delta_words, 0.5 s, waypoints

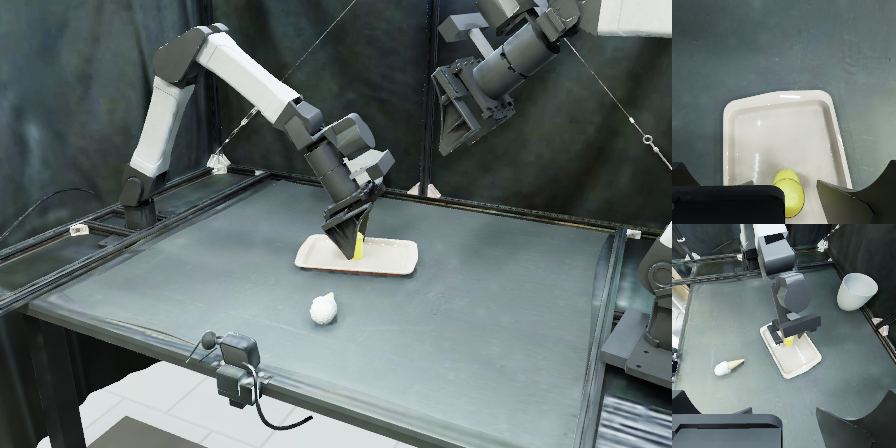R 188 234 912, -57 67 46, 62 0 78, 74. L 32 470 1063, 52 84 -15, -29 0 -96, 73. Camera 495, 0 37 93, 100 0 0

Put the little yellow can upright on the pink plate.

R right 0 L left 18 up 81 away 6 tipaway 0 open 1
